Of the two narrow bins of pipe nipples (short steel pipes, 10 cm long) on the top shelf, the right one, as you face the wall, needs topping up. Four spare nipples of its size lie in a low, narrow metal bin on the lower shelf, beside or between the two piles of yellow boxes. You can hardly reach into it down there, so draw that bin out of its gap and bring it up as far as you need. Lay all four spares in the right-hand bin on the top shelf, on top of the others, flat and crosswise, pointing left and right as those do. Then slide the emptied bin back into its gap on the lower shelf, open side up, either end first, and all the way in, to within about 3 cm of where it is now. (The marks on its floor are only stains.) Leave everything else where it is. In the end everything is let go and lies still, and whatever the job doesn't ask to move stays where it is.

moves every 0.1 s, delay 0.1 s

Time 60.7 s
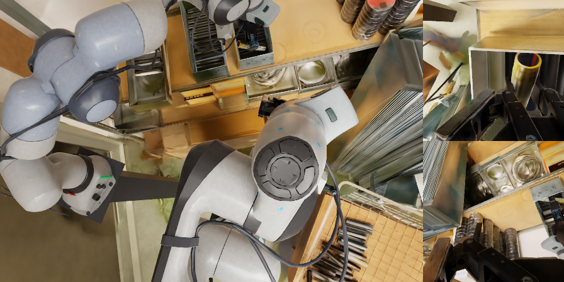C577 R520661296516588545406501533087e457617160 L492741372500599485483515597026e403636311

L502519501
L502518501
L502518501
L502518501
L502518501
L502518501501501499514
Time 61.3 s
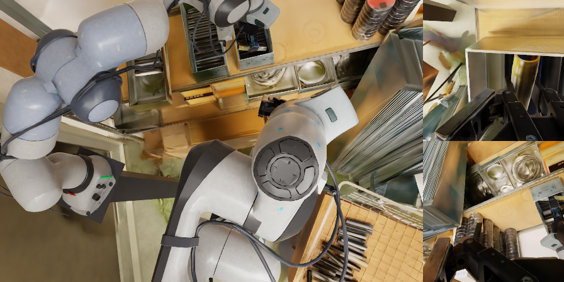C577 R520661296516588545406501533087e457617160 L492742372500599485483515597026e403637311

L502517501501501500510
L502512500500501500510
L502505500
hold
hold
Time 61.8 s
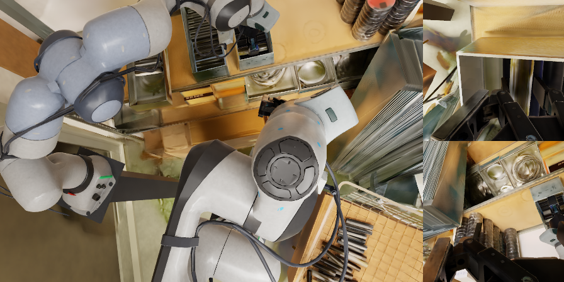C577 R520661296516588545406501533087e457617160 L492747372501599486483514598036e404639312

hold
hold
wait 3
L499484503
L498467506
L497444508
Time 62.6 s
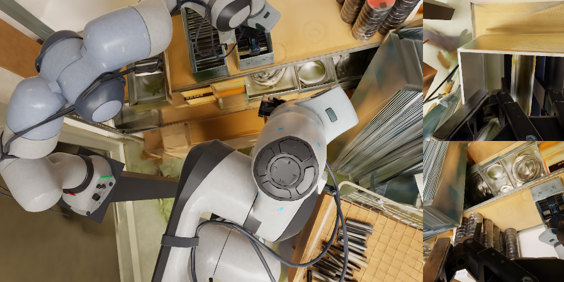C577 R520661296516588545406501533087e457617160 L493746372501599485484515598036e404639312

L496422510
L494430508
L483425504
L473425501502500502500
L459439497
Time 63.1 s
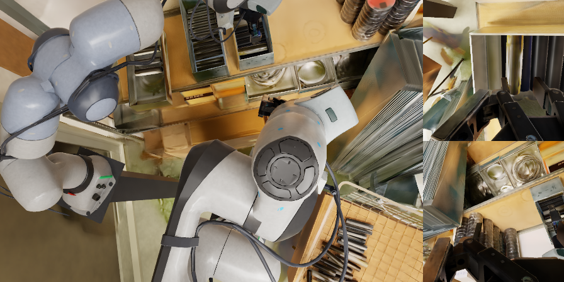C577 R520661296516588545406501533087e457617160 L494729375502599485484515598036e402635311

L446452492502501502500
L436465488502501502500
L443476487
L441481486503500502500
L440484485503500501500
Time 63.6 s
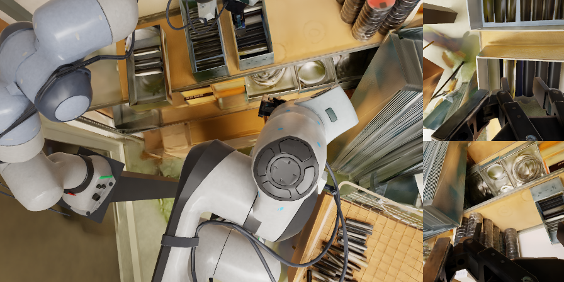C577 R520661296516588545406501533087e457617160 L483718375502599486485514598036e394622308

L436486485504501501500
L443486487503500501500
L440485487503500501500
L438484487504500501500
L435485487504500500500
